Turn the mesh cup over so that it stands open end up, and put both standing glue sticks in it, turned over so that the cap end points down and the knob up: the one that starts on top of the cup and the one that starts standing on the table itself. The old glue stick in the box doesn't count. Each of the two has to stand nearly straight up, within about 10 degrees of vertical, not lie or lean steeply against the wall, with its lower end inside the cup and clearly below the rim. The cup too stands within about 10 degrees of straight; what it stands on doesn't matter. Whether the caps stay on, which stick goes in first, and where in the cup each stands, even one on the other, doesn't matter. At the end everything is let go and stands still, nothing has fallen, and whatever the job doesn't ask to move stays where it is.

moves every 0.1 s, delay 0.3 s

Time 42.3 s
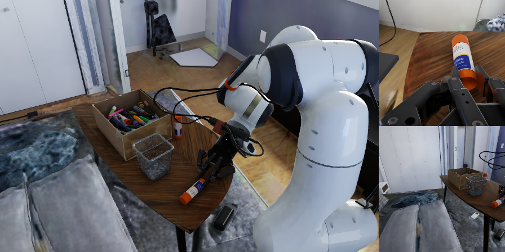C538 R511681406441533426422500562026e561569377

R500503500
R498491500503501497490
R496479501506501494490
R488461503512502490490
R480444505516503485490
R474430504518503483490
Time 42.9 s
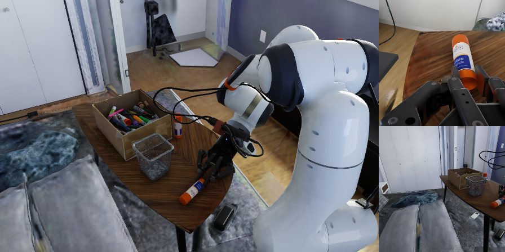C538 R511681406441535427422499562026e562568375

R471423502520504481490
R473425501520504481490
R478431500520504480490
R484440502519504479490
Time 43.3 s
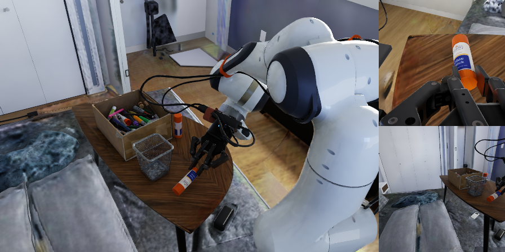C538 R505669410445552435423498564026e562563360

R487446505519504479490
R489452509518504479490
R490455511517504479490
R491462513517504479490
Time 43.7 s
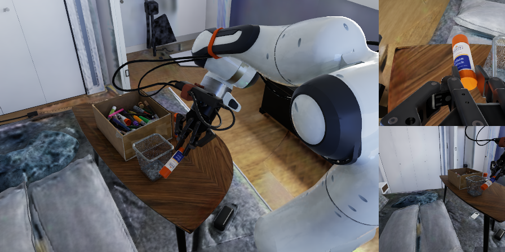C538 R496651411453573451426497567026e565561338

R491466514517505479490
R490472515517505478490
R489476515517505478490
R488480515517504478490
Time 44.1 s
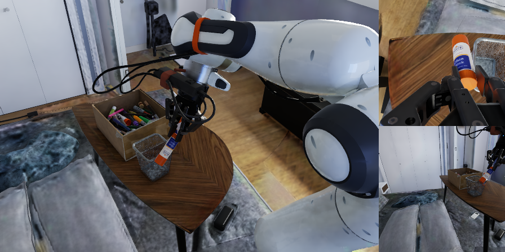C538 R492640413466589469428497569026e565562327

R487482516517504478490
R487484517517505479490
R486486519517505479490
R486488521515505480490
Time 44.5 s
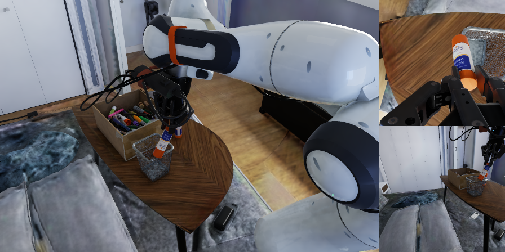C538 R487636416484598488430498571026e563563324

R487490521513505482490
R488490521511505485490
R492489518507504490490
R494489517506504491490
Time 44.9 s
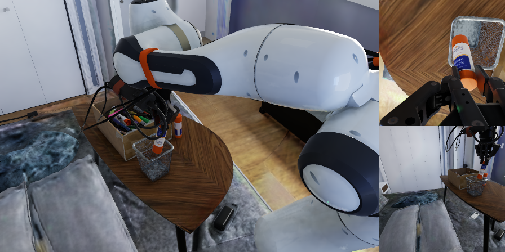C538 R483635418504600507431498573026e560563324

R495488517506504491490
R495488516506504490490
R494489515506504490490
R495489513506505490490
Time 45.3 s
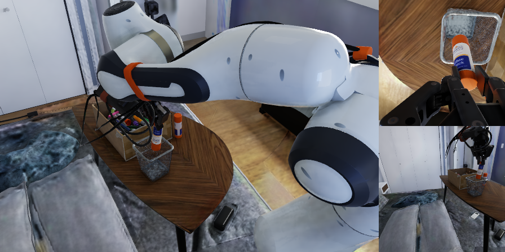C538 R480636421514598515432498573026e556563328

R499488511504505492490
R501487510502504495490
R504486509500504496490
R505485509500504497490
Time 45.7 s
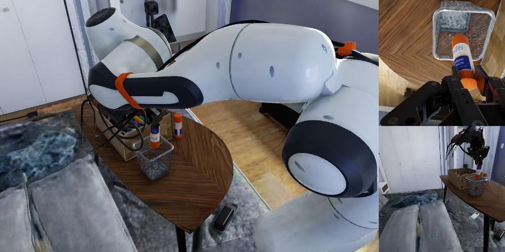C538 R477637423521595522432498573026e554562331

R506485509500504497490
R505486508500504497490
R504488507499503497490
R502491504499502498490
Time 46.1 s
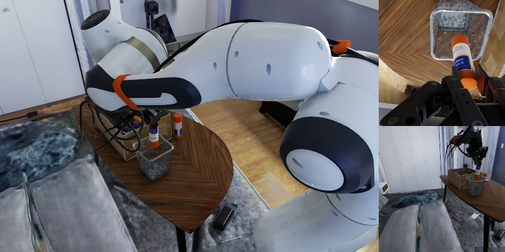C538 R477636423523595523433498574026e554562333

R500495502
R499498500
hold
R501500498
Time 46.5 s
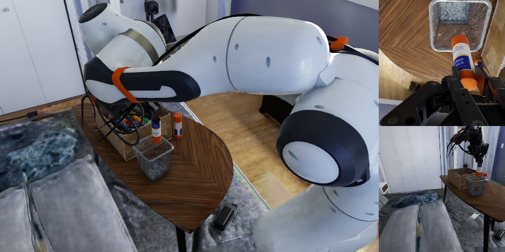C538 R478633425526594522435500576026e553562335

R501500498
R501500498
R502500499
R502500499
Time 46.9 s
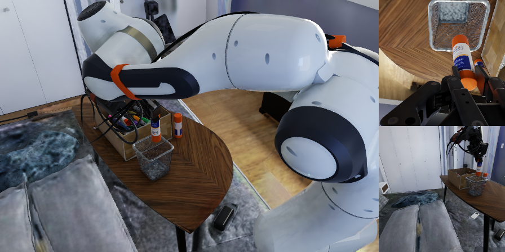C538 R477633425526594522435500576026e553562336

R502500499
R502500499
R502500499
R501515498500501499490
R499530497499501498490
R499532497
R497540500
R496546503
R495539504
R496540503
R495537503
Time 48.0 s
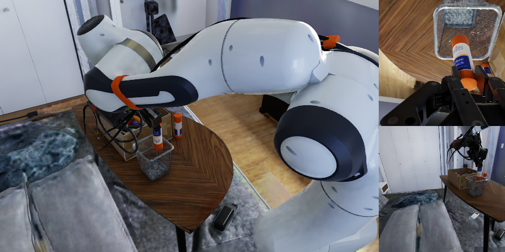C538 R478641424529594520436503577026e552562337

R495535502
R495529502
R495526502
R494522502
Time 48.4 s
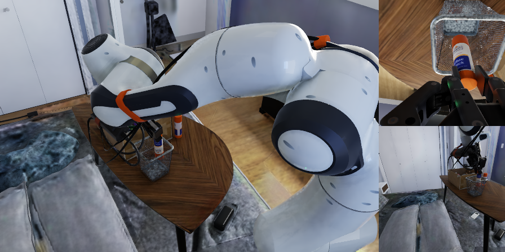C538 R478651424529594520436503577026e552562340

R494520502
R494519502
R494517502
R495517502
